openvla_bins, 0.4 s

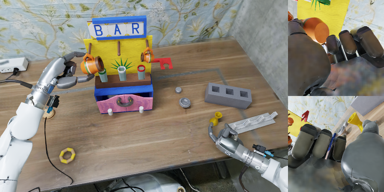R 332 124 808, 3 -82 58, 99 9 8, 52, tips -59 -129 237, -58 -194 238, -22 -139 139, -2 -145 133, 13 -153 127. L -199 -100 672, 80 -9 59, -27 -94 22, 57, tips -58 137 219, -60 210 220, -21 150 135, -3 156 125, 14 163 110. Camera 793, 0 -58 -82

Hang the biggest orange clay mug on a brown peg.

128 128 128 128 128 128 148 128 128 128 128 128 128 128 128 128 128 128 128 128 128 128 127 122 133 128 128 128 38 128 128 128 128 128 128 128 128 128 128 128 128 128 128 128
